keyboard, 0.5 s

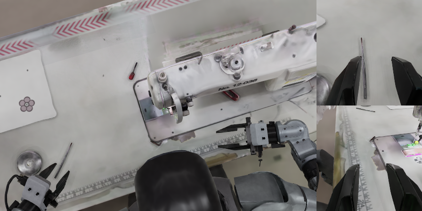R 160 832 51, -96 26 -9, -9 0 100, 30. L -249 849 -29, 43 52 73, 86 0 -51, 34. Camera 901, 0 99 16, 100 0 0

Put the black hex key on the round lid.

L> d26 f1 w9 k1 e7 j1
